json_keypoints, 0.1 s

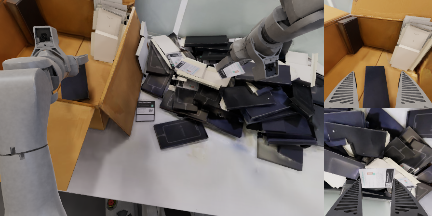R 642 -218 213, 37 -18 -91, -9 97 -22, 82. L 738 340 148, 75 2 -67, 5 -100 3, 119. Camera 256 188 686, 43 -24 -87, -17 -97 18
{"right": {"points": [597.6, -196.5, 322.8, 646.2, -267.4, 224.6, 637.0, -168.2, 201.7]}, "left": {"points": [648.0, 337.2, 228.2, 741.2, 270.6, 150.2, 734.0, 409.1, 146.7]}}

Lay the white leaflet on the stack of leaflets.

{"right": {"points": [586.0, -158.4, 326.8, 646.4, -209.2, 224.2, 616.1, -118.5, 207.4]}, "left": {"points": [639.9, 336.9, 266.0, 736.7, 265.0, 197.0, 736.8, 404.9, 193.4]}}
